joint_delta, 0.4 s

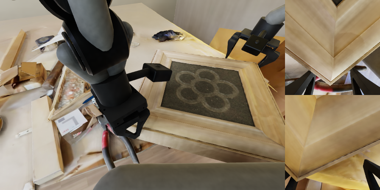R joints -95 59 -88 -74 8 -45 -71, 474 -278 31, 1 13 -99, 66 74 11, 90. L joints -130 64 -101 -134 104 66 -19, 224 88 42, -7 -19 -98, -84 -52 16, 51. Torso joints 487. Base. Camera 65 60 303, 69 0 -72, -1 -100 0

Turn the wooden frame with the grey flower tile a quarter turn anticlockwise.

R500493502498502508499499 L499496499505506499508499 B500500500
